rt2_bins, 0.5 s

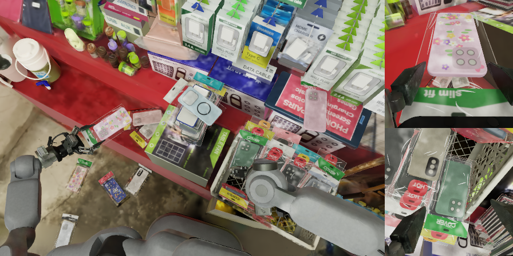R 354 -81 479, 34 1 -94, -33 94 -11, 88. L 355 544 298, 77 -54 -34, -61 -79 -12, 82. Camera 137 60 1392, 31 9 -95, 29 -96 0

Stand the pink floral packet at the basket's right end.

0 127 135 135 127 127 137 0 115 92 171 143 121 96 139
